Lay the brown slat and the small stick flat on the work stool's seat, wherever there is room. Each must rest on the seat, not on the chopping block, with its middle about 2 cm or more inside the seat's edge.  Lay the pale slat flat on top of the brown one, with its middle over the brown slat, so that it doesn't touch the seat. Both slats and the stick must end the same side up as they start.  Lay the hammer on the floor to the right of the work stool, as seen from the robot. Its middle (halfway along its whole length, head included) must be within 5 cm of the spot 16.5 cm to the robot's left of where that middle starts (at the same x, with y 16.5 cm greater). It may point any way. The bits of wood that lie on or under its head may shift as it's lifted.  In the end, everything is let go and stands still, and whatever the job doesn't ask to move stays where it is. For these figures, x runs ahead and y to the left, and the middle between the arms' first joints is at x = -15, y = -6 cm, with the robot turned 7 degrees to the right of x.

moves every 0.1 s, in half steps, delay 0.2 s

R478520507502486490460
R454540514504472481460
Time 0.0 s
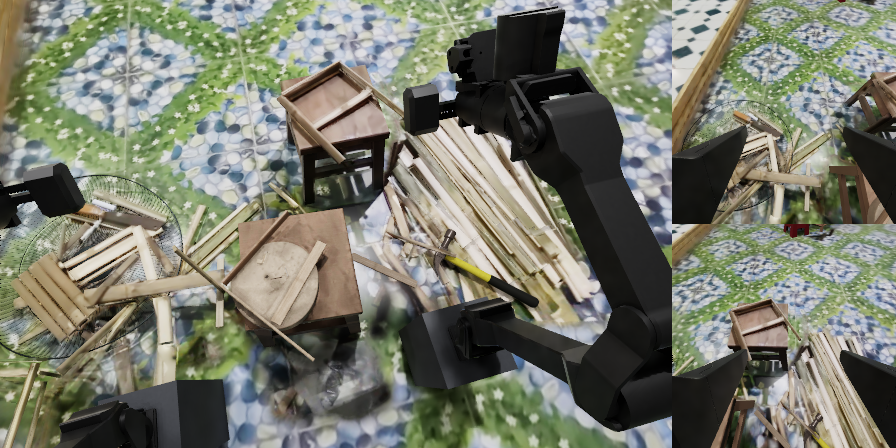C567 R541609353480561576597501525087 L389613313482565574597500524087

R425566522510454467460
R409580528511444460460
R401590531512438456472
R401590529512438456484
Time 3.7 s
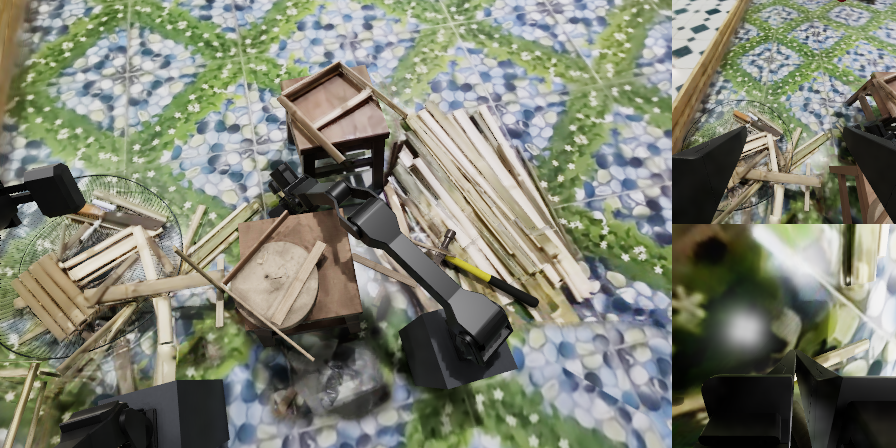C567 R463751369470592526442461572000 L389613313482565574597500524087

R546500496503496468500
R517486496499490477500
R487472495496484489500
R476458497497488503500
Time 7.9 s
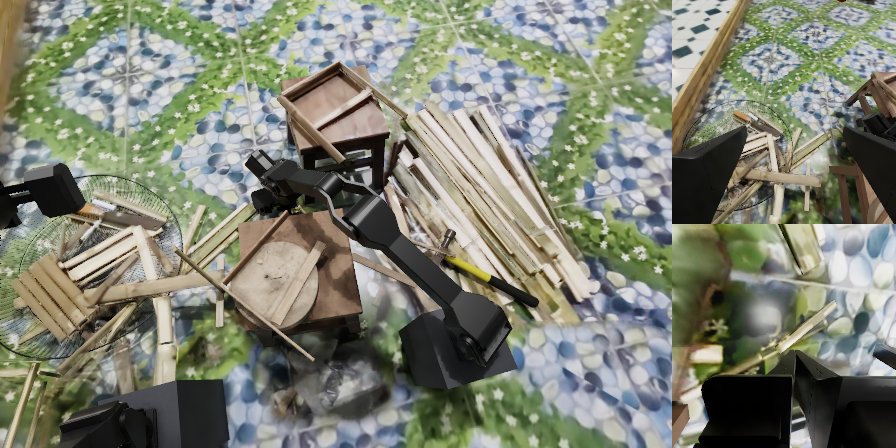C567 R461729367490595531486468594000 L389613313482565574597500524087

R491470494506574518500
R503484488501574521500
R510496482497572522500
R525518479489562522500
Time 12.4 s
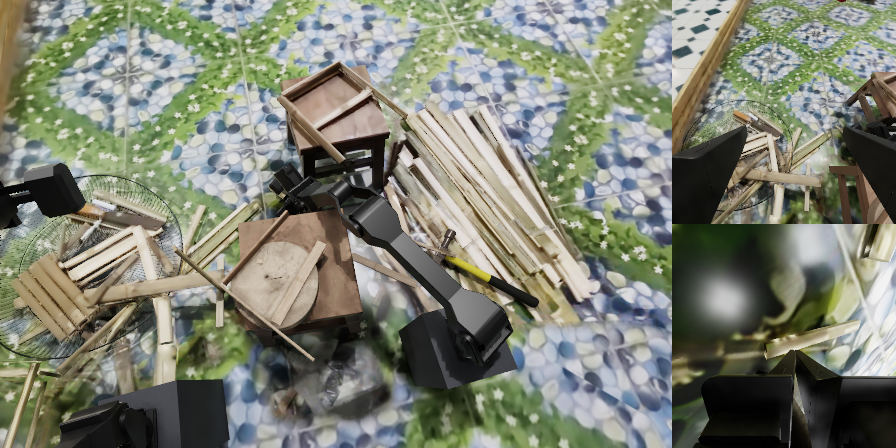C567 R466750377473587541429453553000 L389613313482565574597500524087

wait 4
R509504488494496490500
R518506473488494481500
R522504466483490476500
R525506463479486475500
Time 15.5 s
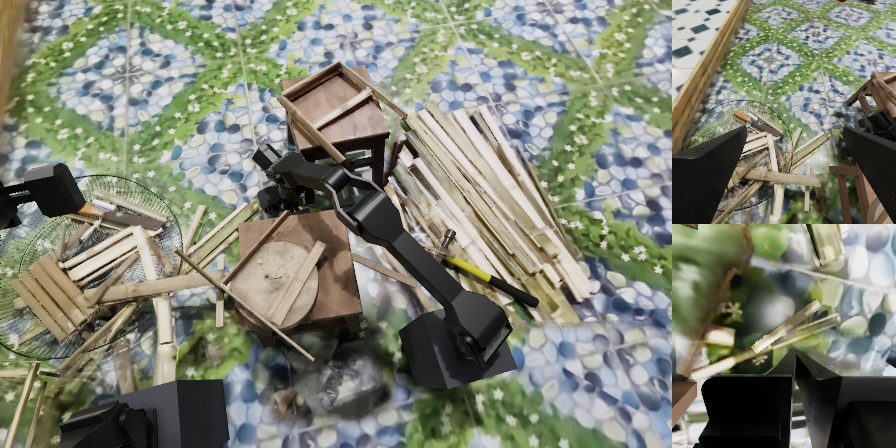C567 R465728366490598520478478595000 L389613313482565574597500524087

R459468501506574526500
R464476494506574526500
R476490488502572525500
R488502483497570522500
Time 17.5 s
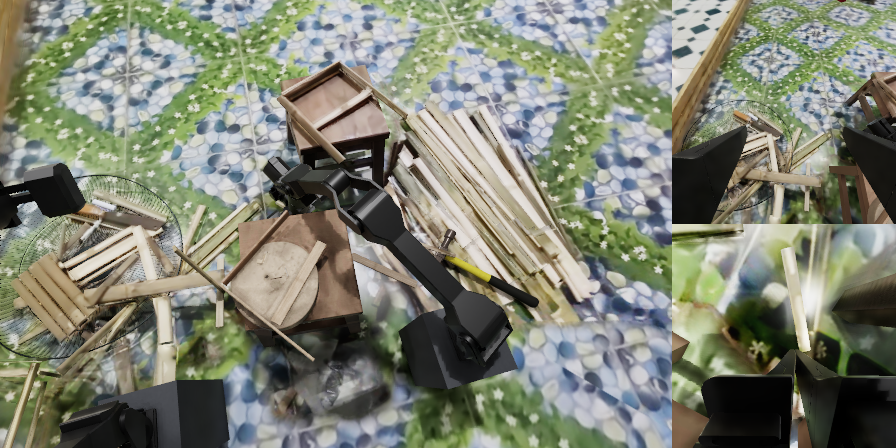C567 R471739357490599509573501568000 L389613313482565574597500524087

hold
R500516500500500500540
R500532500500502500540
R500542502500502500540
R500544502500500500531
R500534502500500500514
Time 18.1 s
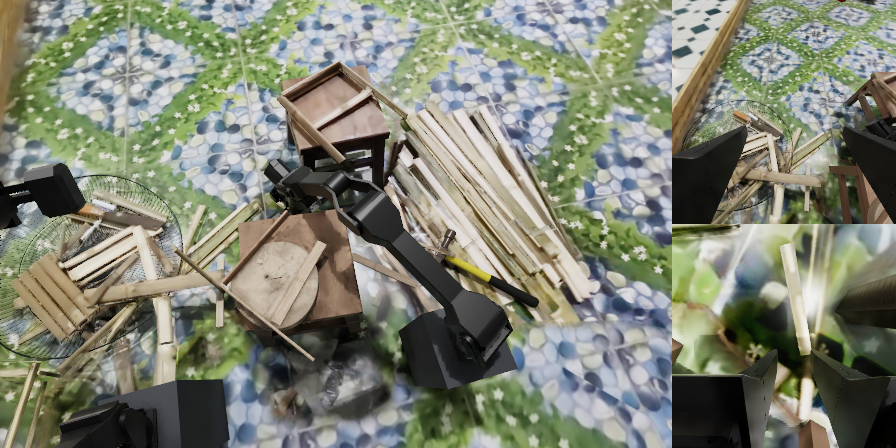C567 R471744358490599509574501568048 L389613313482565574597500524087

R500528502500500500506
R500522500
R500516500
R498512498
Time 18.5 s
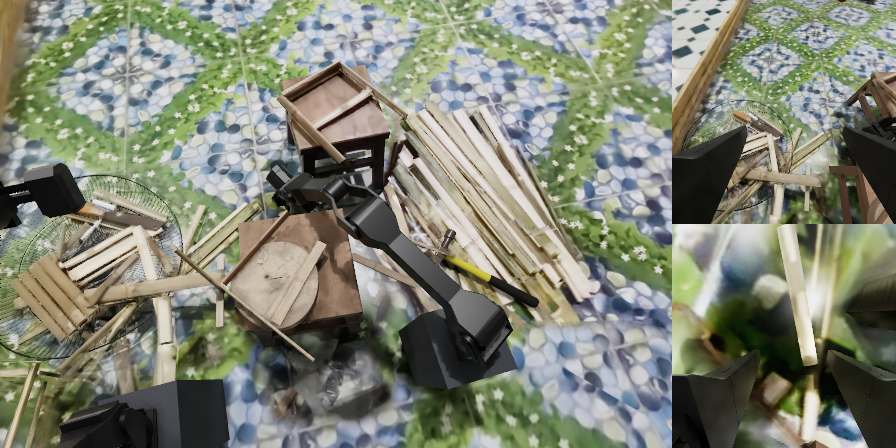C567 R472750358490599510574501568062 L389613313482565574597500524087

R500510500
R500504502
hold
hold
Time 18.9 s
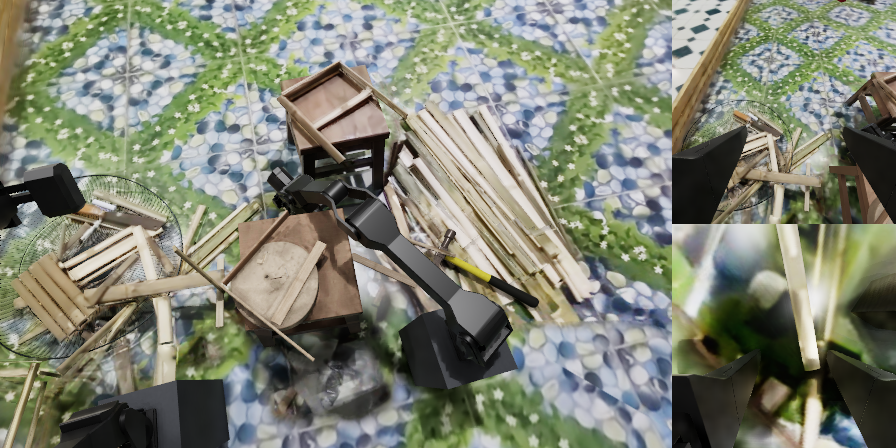C567 R472752358490599510574501568062 L389613313482565574597500524087

hold
hold
R500500500500500500460
R500502498500500500460
R500500500500500500460
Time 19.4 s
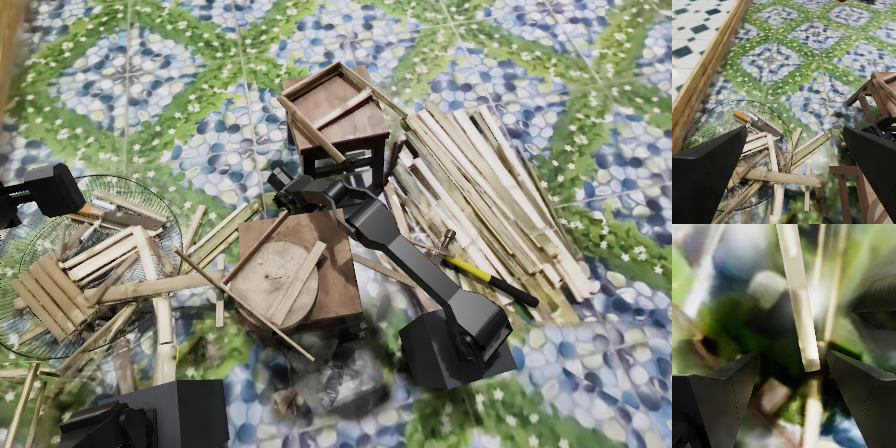C567 R472751358490599510574501568047 L389613313482565574597500524087

R500502500500500498474
R498500500500500500488
R500500500500500500489
R500500498500500500489
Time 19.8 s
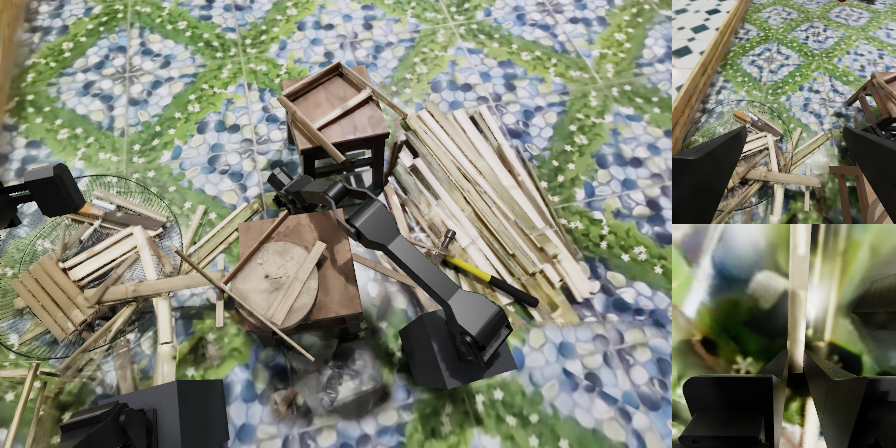C567 R472752358490599510574501568012 L389613313482565574597500524087

R500500500500500500489
R499480496498504502490
R491460494495508505490
R478424481480522514490
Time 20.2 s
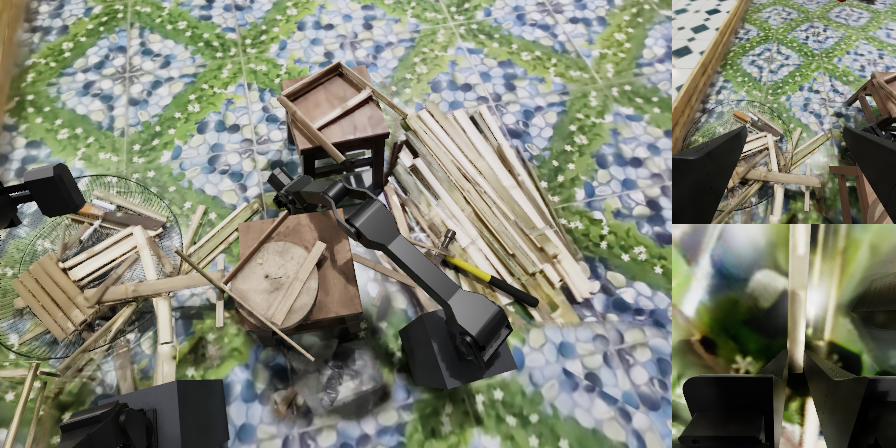C567 R472751358490599509574501567012 L389613313482565574597500524087

R467394472470536522490
R468372470469528520490
R474364478472514514490
R488362481480492508490
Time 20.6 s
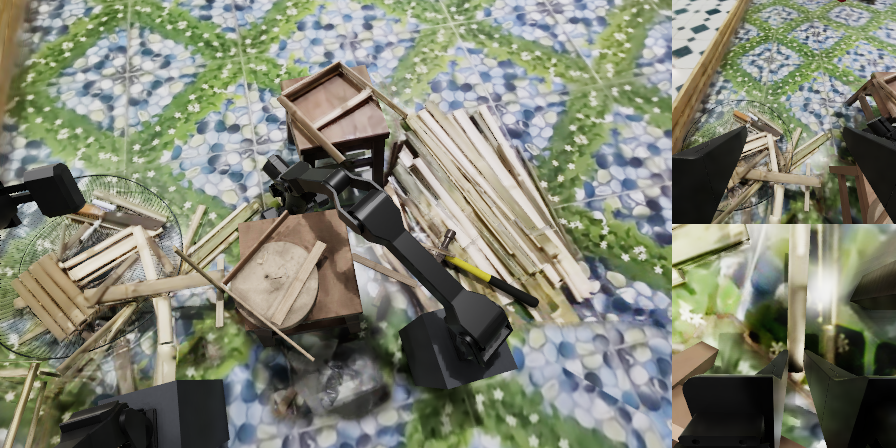C567 R466732354479598497585519549012 L389613313482565574597500524087

R502362484485480505490
R525364481491466502490
R544370477496458499490
R572388473502448498490
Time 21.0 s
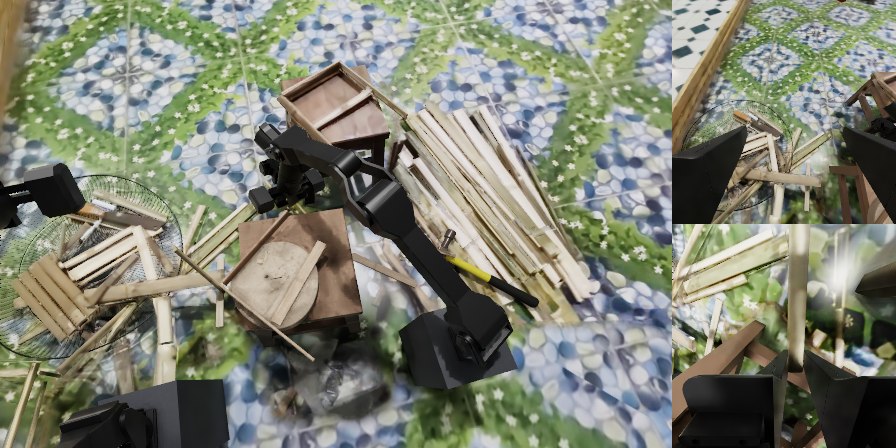C567 R466704350478596482578529556012 L389613313482565574597500524087

R590400467507440497490
R611424464511434496490
R620440462515430499490
R620462458518428500490
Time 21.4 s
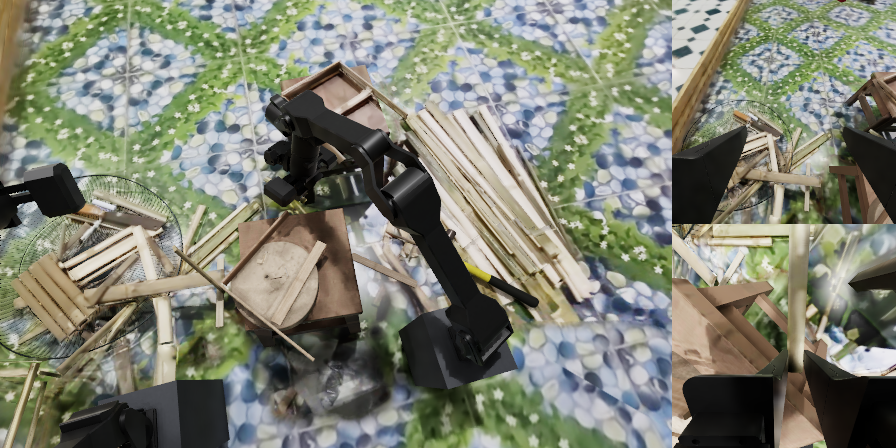C567 R483683344487596477550527583012 L389613313482565574597500524087

R614474458522426503490
R578490463523432507490
R546498470522440509490
R504506474522448511490
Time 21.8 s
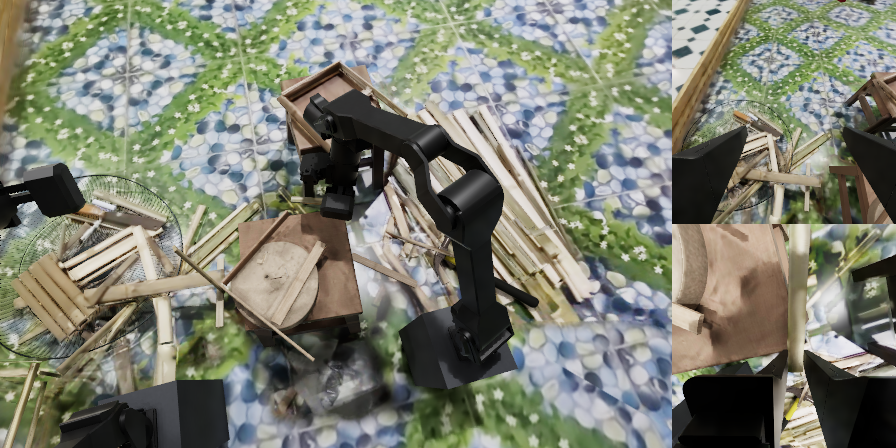C567 R505677336493599484502516599012 L389613313482565574597500524087

R479510475520450513490
R475518484514466509490
R483526494509480506490
R494518499503492503490
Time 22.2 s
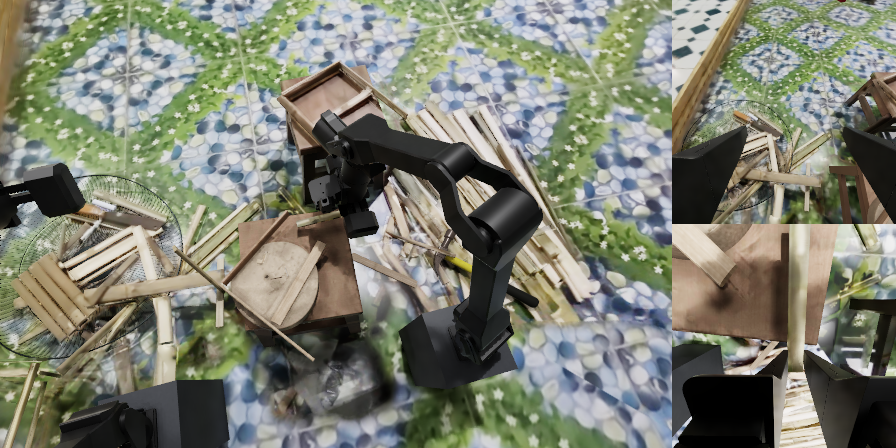C567 R503679331488599493469503595012 L389613313482565574597500524087

R498506500
hold
hold
hold
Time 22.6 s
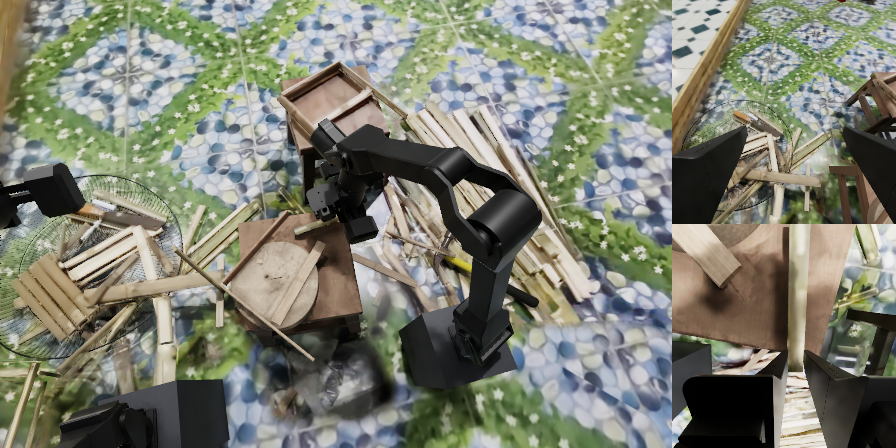C567 R502681331487599495466501594012 L389613313482565574597500524087

hold
R491510496
R481520494
R483524494
R492520498
R500510500
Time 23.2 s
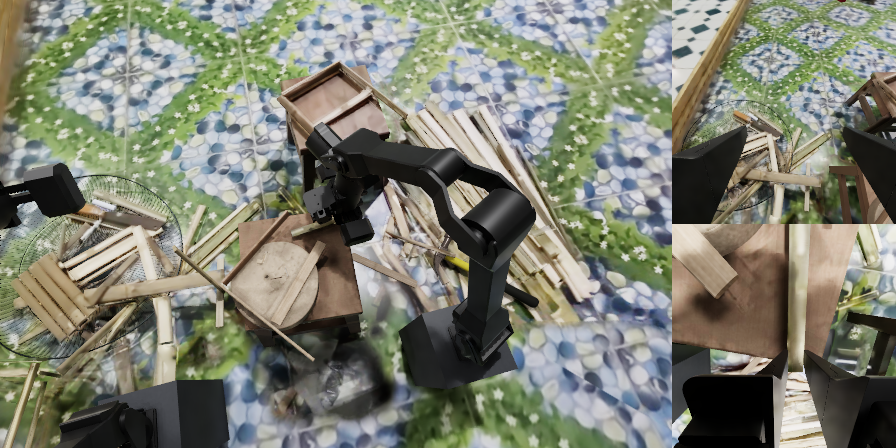C567 R499684330487599495466501594012 L389613313482565574597500524087

hold
hold
hold
hold
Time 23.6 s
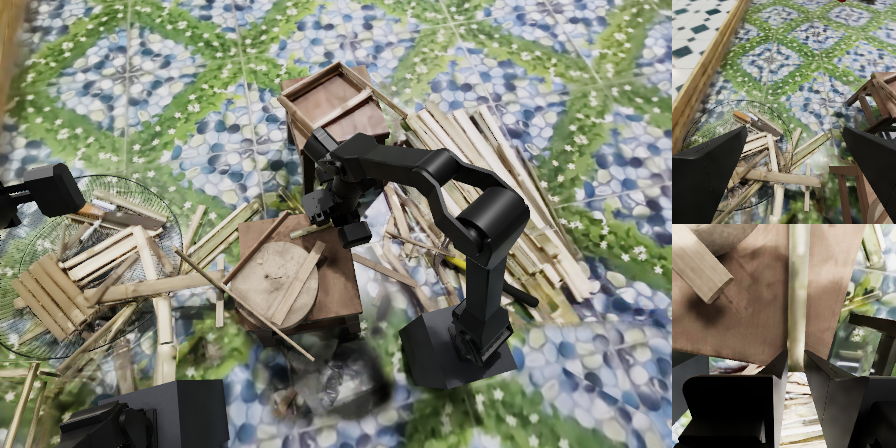C567 R499685330487599495466501594012 L389613313482565574597500524087

R500500500500502500517
R500500500500502500517
R500502500500500500516
hold
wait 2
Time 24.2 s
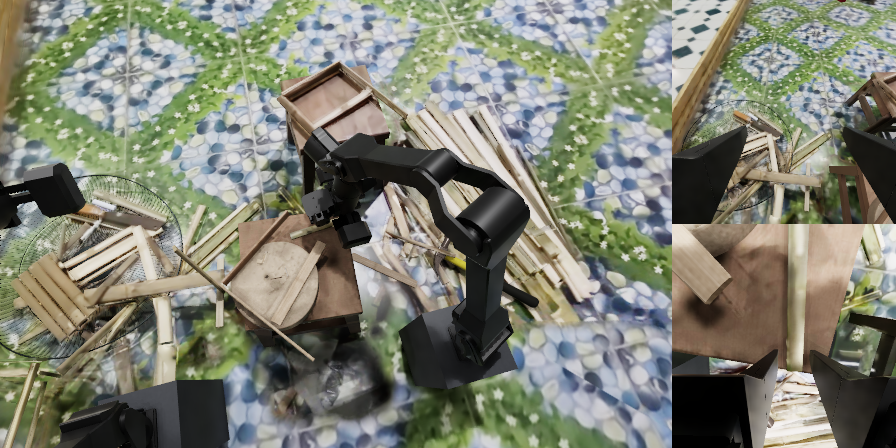C567 R499685330487599495467501594029 L389613313482565574597500524087

hold
R506484499500502500500
R509468498
R529478500500512502500
R545500502499520504500
R570540498499532506500
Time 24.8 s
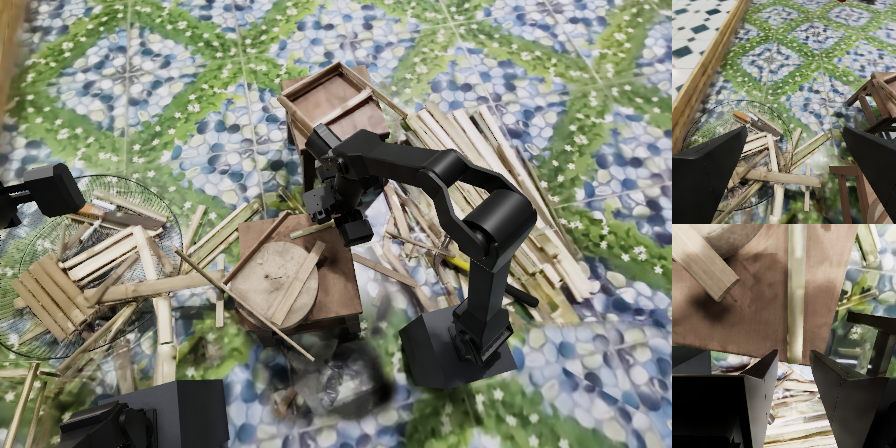C567 R502681330487599495469501595029 L389613313482565574597500524087

R583564495499542506500
R585590489497546505500
R576600489499544504500
R562612481498542502500
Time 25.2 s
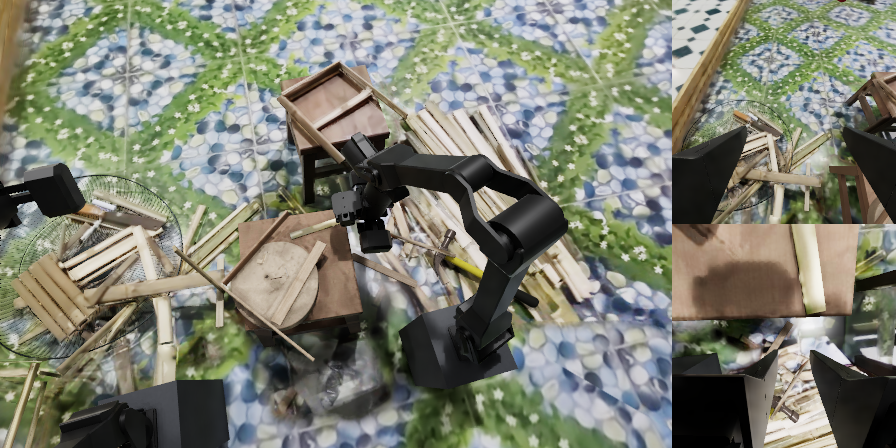C567 R517693329483598498496501600029 L389613313482565574597500524087

R553616481498540502500
R544620479498540500500
R537622480499538496500
R525612481499532494500
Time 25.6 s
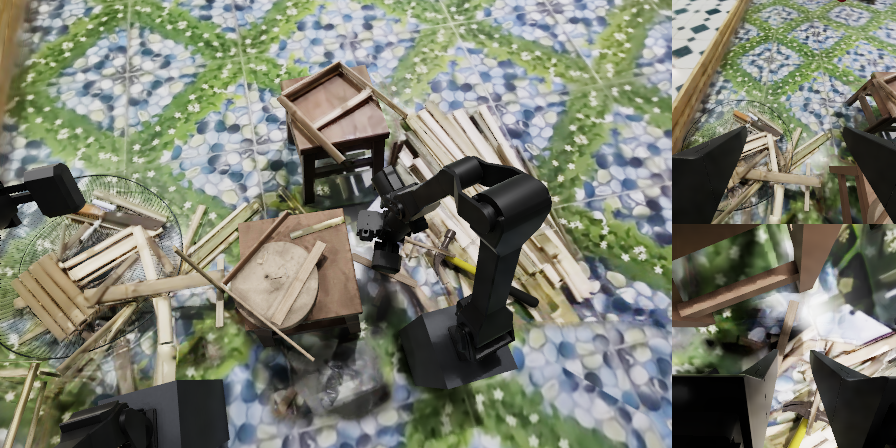C567 R528715325482598502524502597029 L389613313482565574597500524087

R520602486499528494500
R510576490499516496500
R500554498500506500500
R499526504
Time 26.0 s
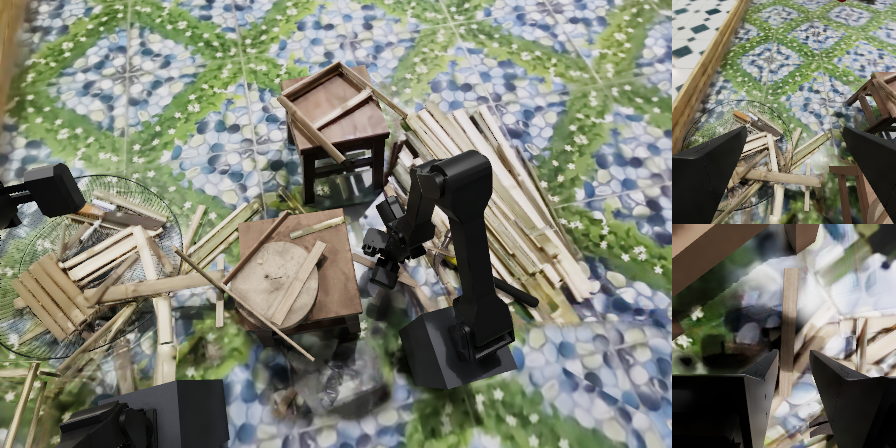C567 R533735321487599505543501590029 L389613313482565574597500524087

R500508502
hold
hold
hold
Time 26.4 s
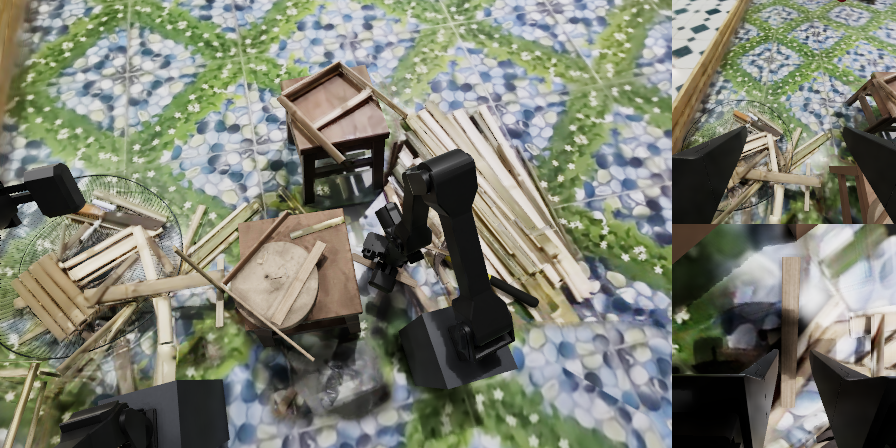C567 R533739321487599505542501591029 L389613313482565574597500524087

R498528500500502500515
R498556500500502500515
R498556500500500500507
R498546502
R500532500
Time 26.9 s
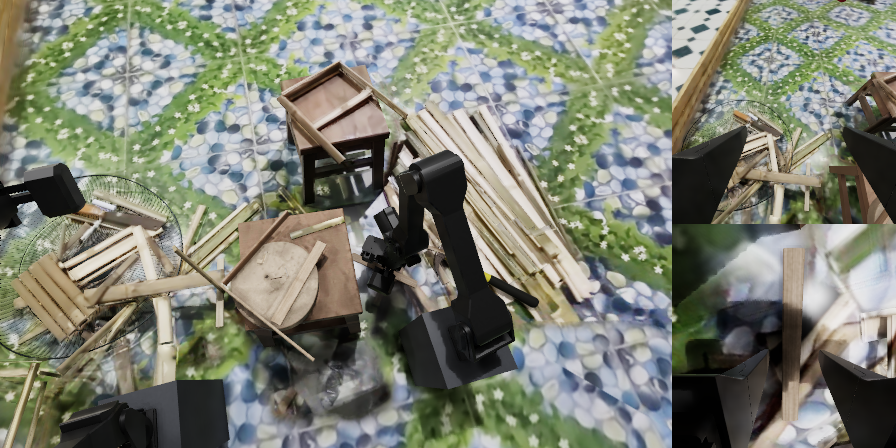C567 R533747321487599505543501590045 L389613313482565574597500524087

R500522500
R500510500
hold
hold
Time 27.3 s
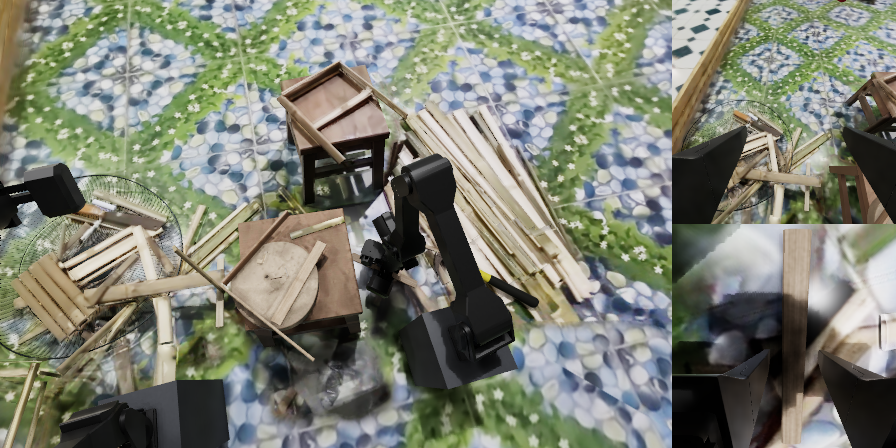C567 R533751321487599505543501590045 L389613313482565574597500524087

hold
R500500502500500500460
R500500500500500500460
R500500500500500500471
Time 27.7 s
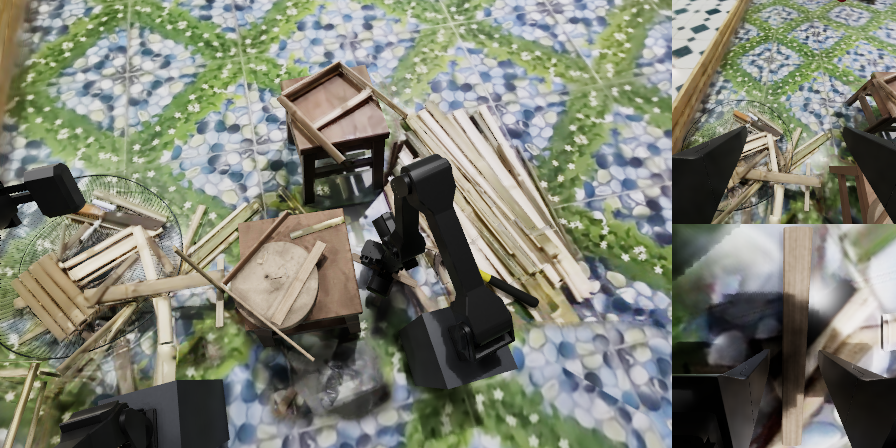C567 R532752321487599505543501590029 L389613313482565574597500524087

R500500498500502500483
R500500500500500500483
R500500500500500500483
R502482498500502500490
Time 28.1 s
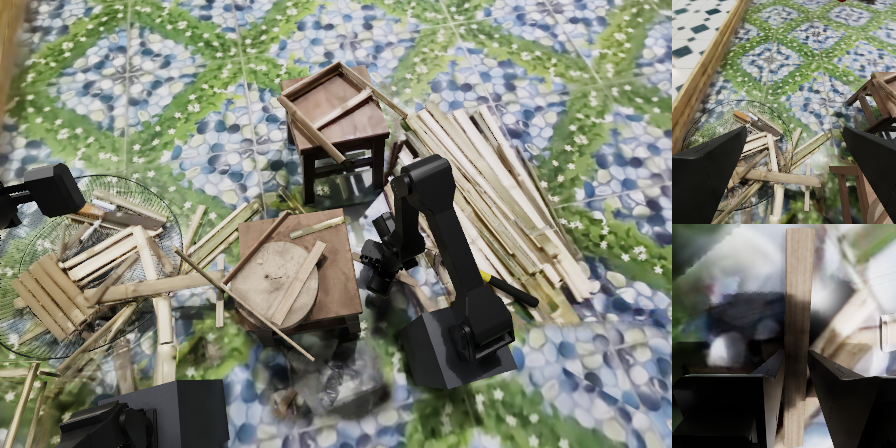C567 R532752321487599505543501590018 L389613313482565574597500524087

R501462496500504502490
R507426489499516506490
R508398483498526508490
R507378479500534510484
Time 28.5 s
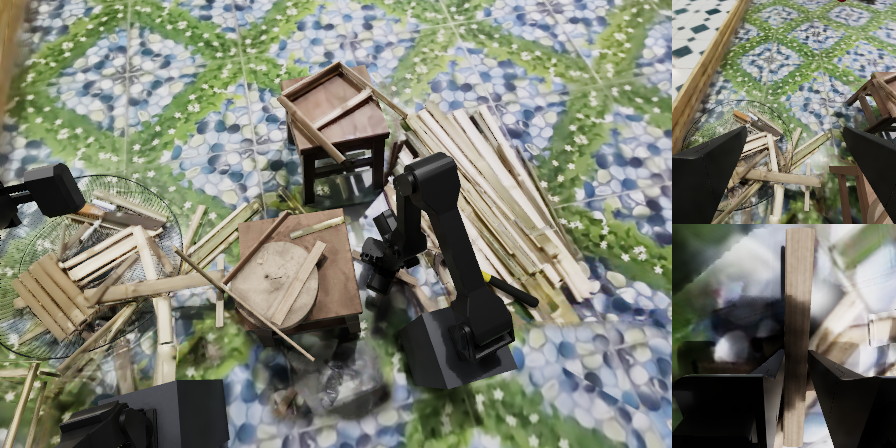C567 R533744321486599506546501589016 L389613313482565574597500524087

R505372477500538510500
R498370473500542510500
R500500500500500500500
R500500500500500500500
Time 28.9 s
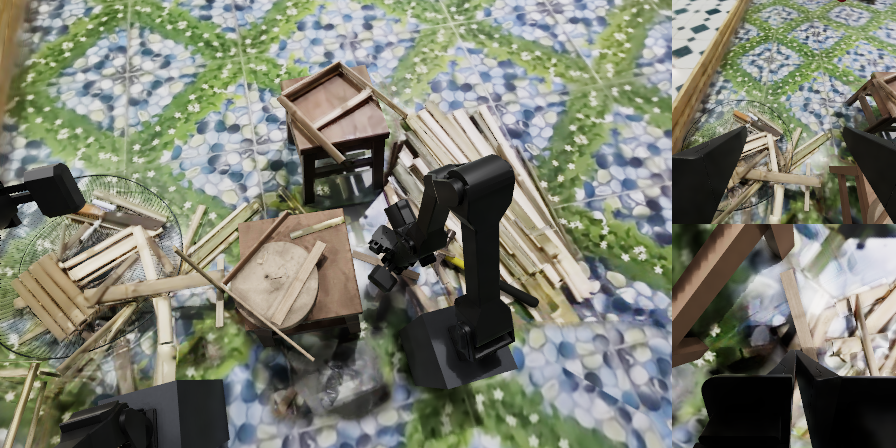C567 R534719316482598510568505573000 L389613313482565574597500524087

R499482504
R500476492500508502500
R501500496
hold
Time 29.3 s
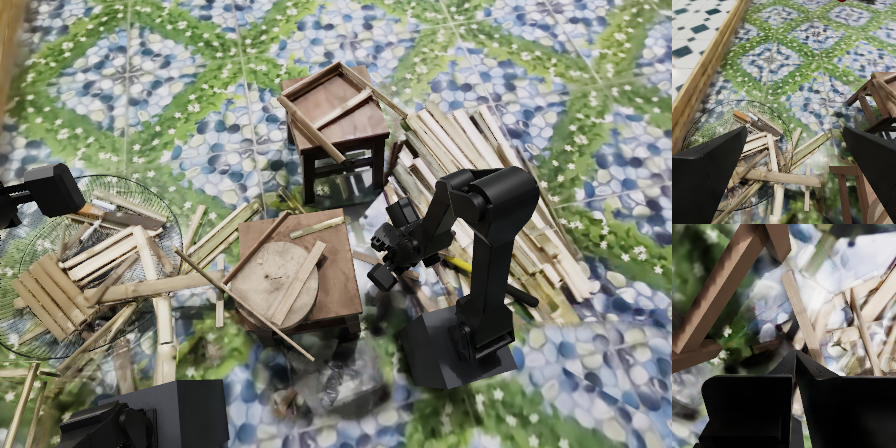C567 R534719316482598510568505573000 L389613313482565574597500524087

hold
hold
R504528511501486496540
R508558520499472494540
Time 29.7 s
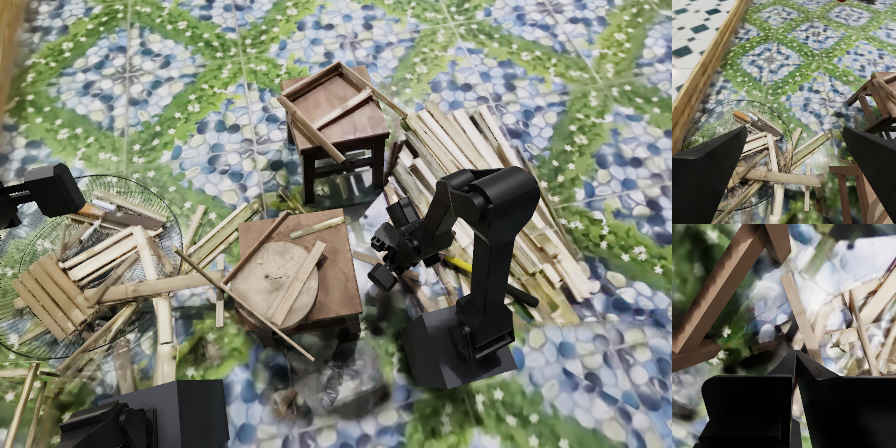C567 R534719316482598510568505573000 L389613313482565574597500524087

R511592531500456490535
R514612536503448488514
R509606531502460492500
R506588520501474494500
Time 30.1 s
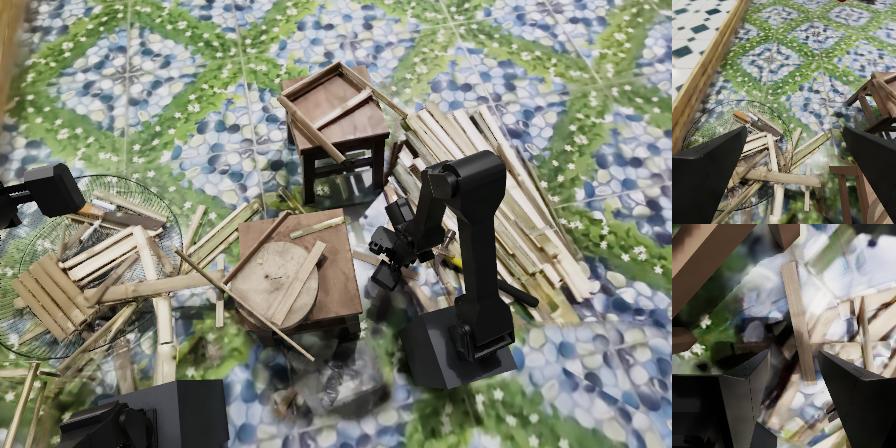C567 R535735321485599505546502589044 L389613313482565574597500524087

R502562509500488498500
R502546502
R500528500
R500520500
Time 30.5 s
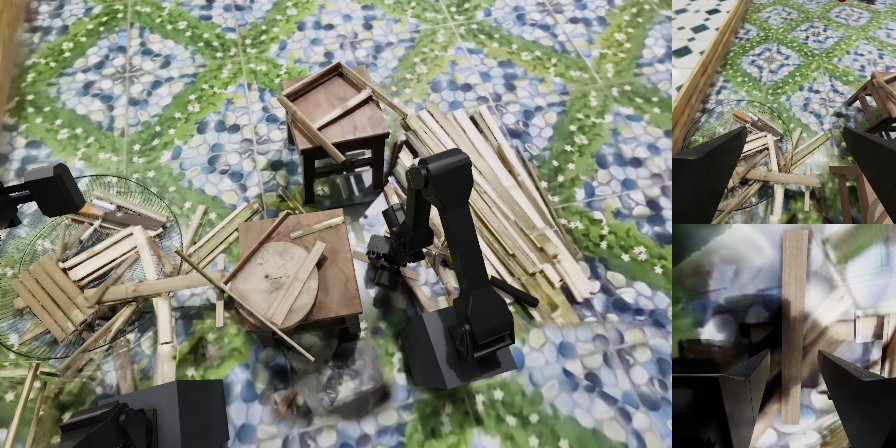C567 R537749323486599504535501594044 L389613313482565574597500524087

R500510500
hold
hold
hold
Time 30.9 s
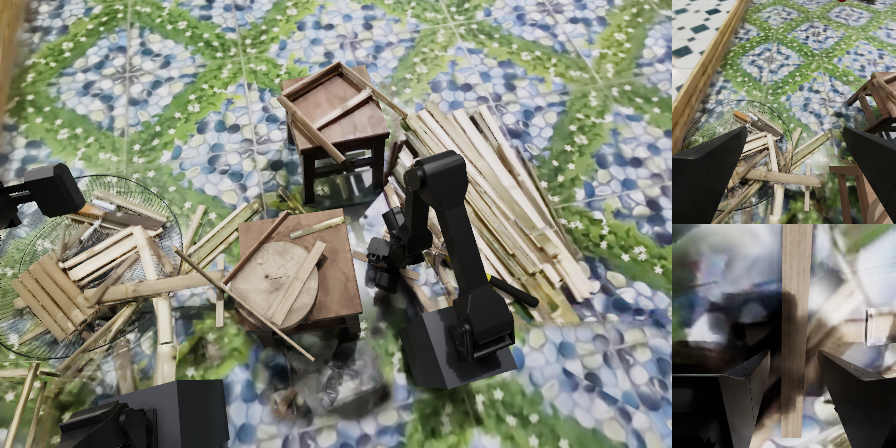C567 R537751323486599504535501594044 L389613313482565574597500524087

R500500500500500500460 L500500500500500500464
R498500500500500500460 L500500500500500500464
R500500500500500500471 L500500500500500500479
R500500500500500500483
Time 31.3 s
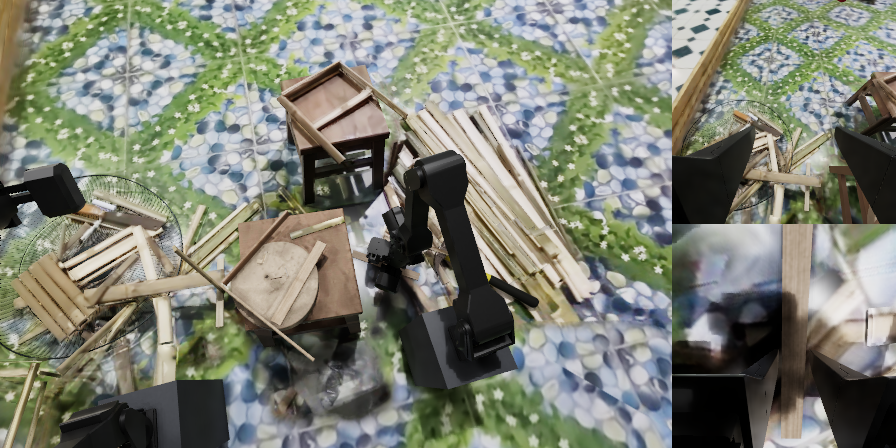C567 R537751323486599504535501594018 L389613313482565574597500524050

R500500500500500500483 L500500500500500500507
R500500500500500500483
hold
hold
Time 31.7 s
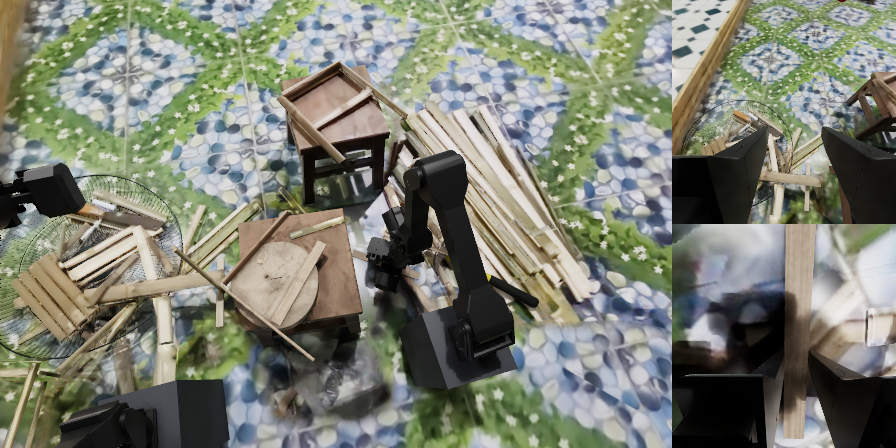C567 R537751323486599504535501594018 L389613313482565574597500524050

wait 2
L510502494498502500500
L519502488496504499500
R502480498500502500490 L532504479494506499500
R503460495500504500490 L537508474490506498500
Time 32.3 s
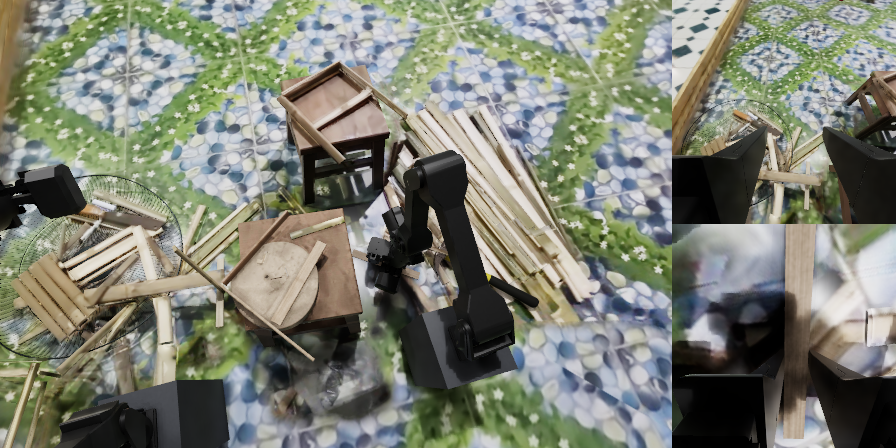C567 R537751324486599504535501594018 L391613312483566573597500523050

R513422489505514503490 L546508468488508497500
R522394483507522506490 L553510465489510495500
R523374489510528509490 L553508465491512496500
R517366498510530510490 L548508468490510498500
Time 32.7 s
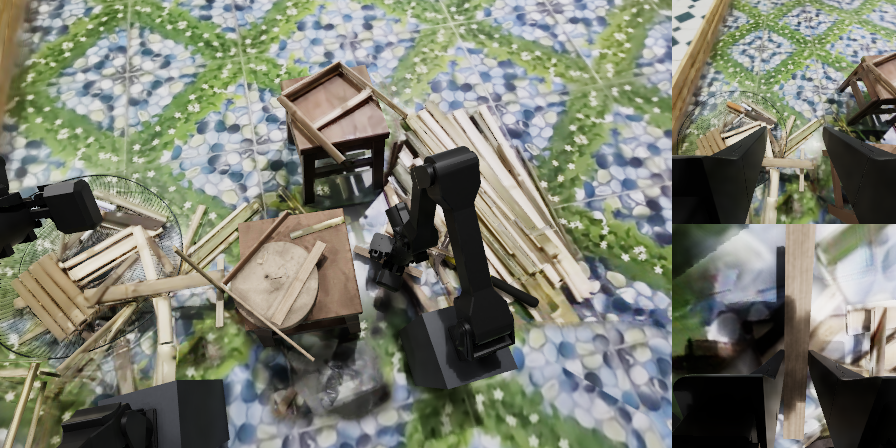C567 R539737322485598509543499590018 L400615306488571569599500517050

R513362507512534511490 L541508473490508498500
R509362512511534513490 L534506475490506498500
R508364518513534513490 L527502482495506497500
R507362524513534513490 L524502487
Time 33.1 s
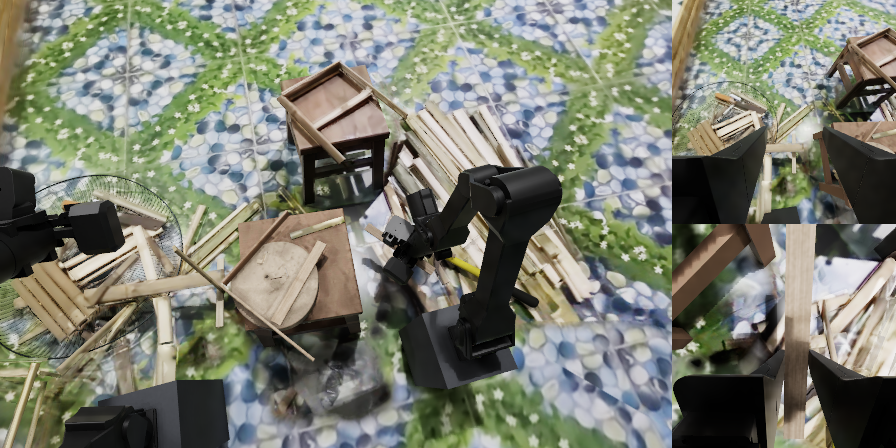C567 R541710324481596521562496578017 L408616300494576565599499511050

R505362522511532513490 L527500492502508498500
R504360526514534511490 L530500495506512499500
R504362526514534511490 L540500495511518498500
R502362525513534513490 L551500493513522499500
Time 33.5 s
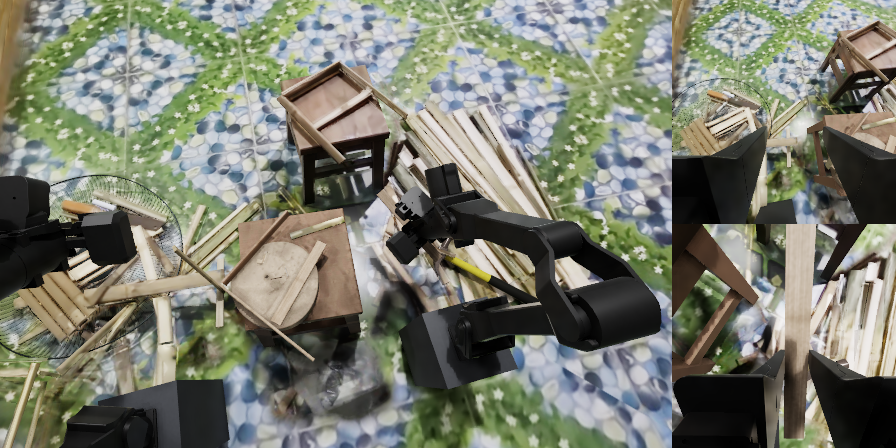C567 R542682329479592534579495561017 L413616298497575566600498506050

R502362525513534513490 L560498489515526497500
R502362527513534513490 L565498484517528496500
R503376523512530511490 L568498481520530494500
R503390521510528510490 L569498477518532494500
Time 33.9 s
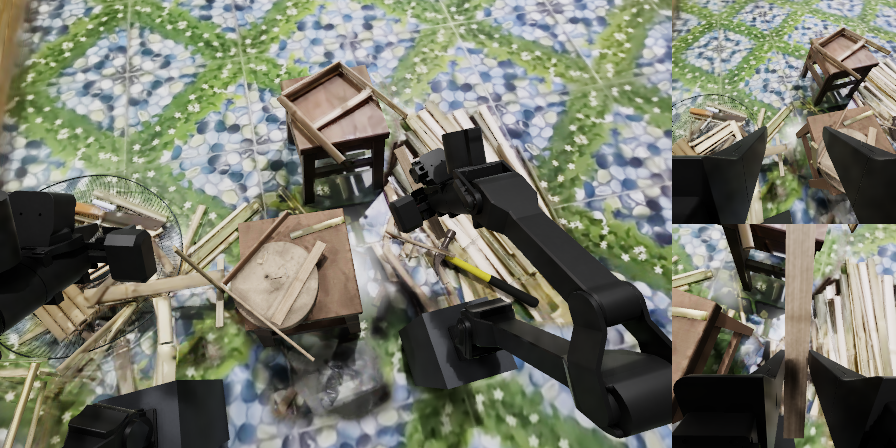C567 R542655335481586548592498540017 L425616296511568573599497488050

R493426513508516508490 L566498472518532494500
R480452508509504506490 L564498470518532494500
R438474494517482508490 L561500467518530492500
R401476483524464510490 L559500464518530492500
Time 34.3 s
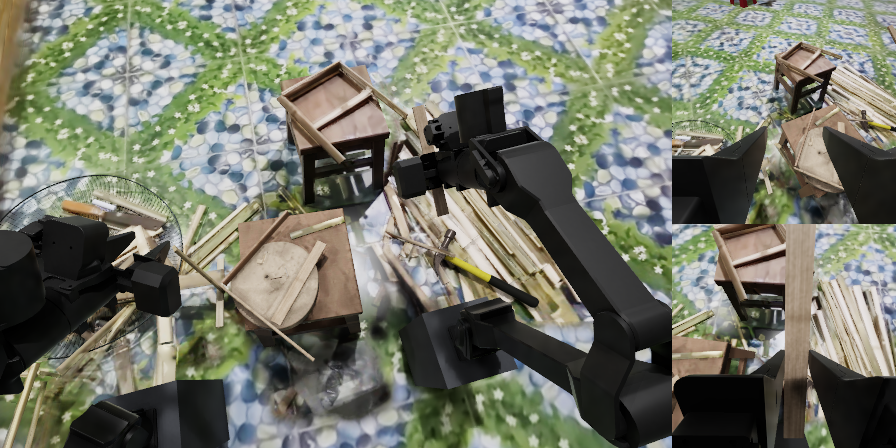C567 R540638338483581556596500529017 L438616291530558576594495467050

R379478464528454513490 L558502460517532489500
R376474451529452517490 L557500456517532489500
R377470435529452519490 L554500453517532489500
R384468426526452520490 L552500450515532489500
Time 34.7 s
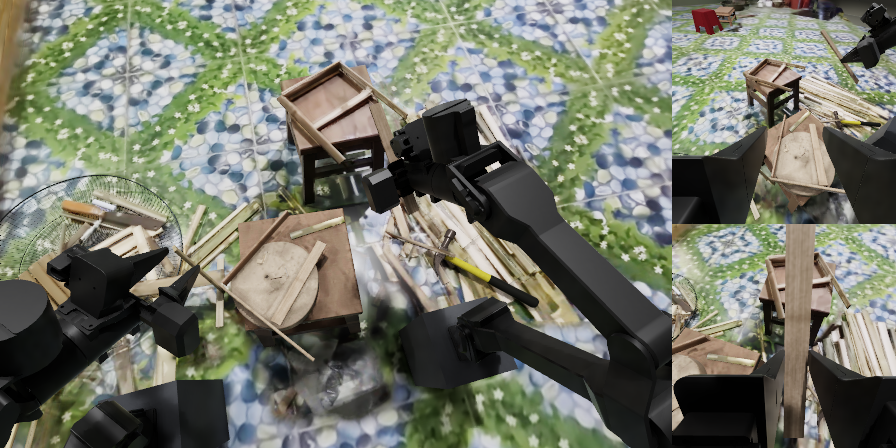C567 R518634332459568561583501555017 L450616283550546573584494446050

R395468412523452524490 L547502447515532487500
R405468404523454526490 L547502445515532487500
R418466391518454527490 L542502444515532487500
R426462385518454527490 L540502441513532487500
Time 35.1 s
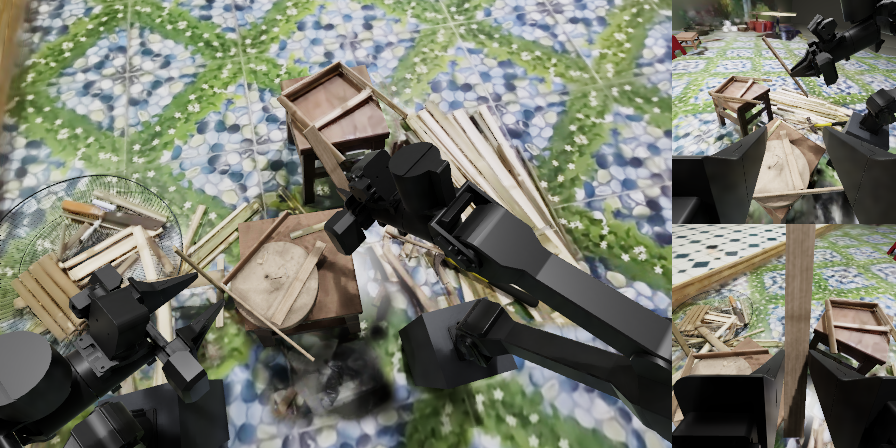C567 R496627316430548553560501580017 L460616273569533565570495428050

R442462378516454528490 L535504438514532485500
R451464372514452530490 L533504436514532485500
R471464368509454531490 L527504436512532484500
R482462365507454532490 L525502438512530484500
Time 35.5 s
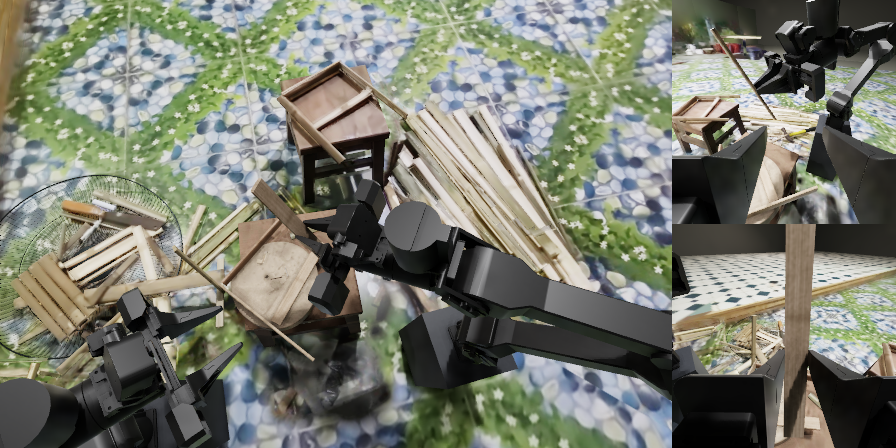C567 R483619292409527530531500595017 L468616261584520550551496414050

R500464365505454534490 L519504445510528484500
R512462365503452533490 L514502448507526485500
R526464379499456531490 L509502459507520489500
R534466389498458528490 L509504463506518491500
